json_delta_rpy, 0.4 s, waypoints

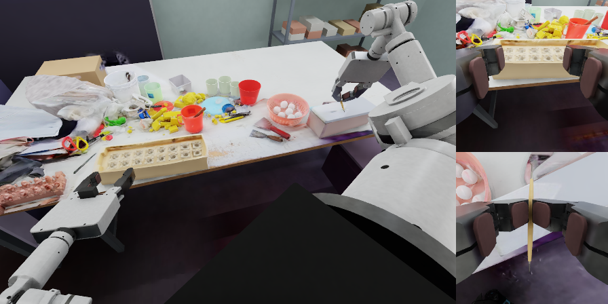R 348 -1051 187, 24 -30 -92, -78 -63 0, 10. L 647 -44 192, 74 -53 -42, -59 -81 0, 102. Base. Head -42 48. Camera 45 -42 804, 50 -45 -74, -67 -74 -1

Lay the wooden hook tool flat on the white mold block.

{"right": {"position": {"x": 4.1, "y": -1.9, "z": -8.3}, "rotation": {"roll": 0.0, "pitch": -0.2, "yaw": 0.1}}, "left": {"position": {"x": 0.1, "y": -0.2, "z": 0.3}}}
